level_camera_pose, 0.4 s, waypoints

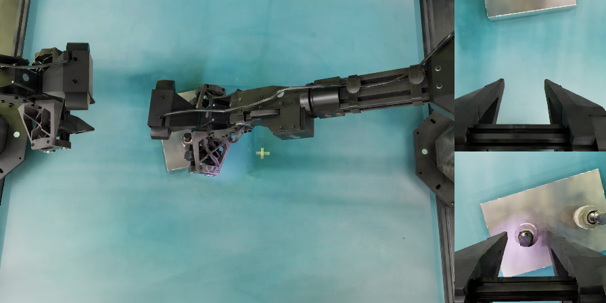R -48 733 189, -42 91 3, 7 0 100, 42. L -216 654 211, 41 91 2, 7 -1 -100, 43. Camera 786, 3 97 22, 100 -3 0
R488683297458591503507500600042 L446664303541591502507499400043

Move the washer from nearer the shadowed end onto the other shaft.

R486669299455589503508500600044
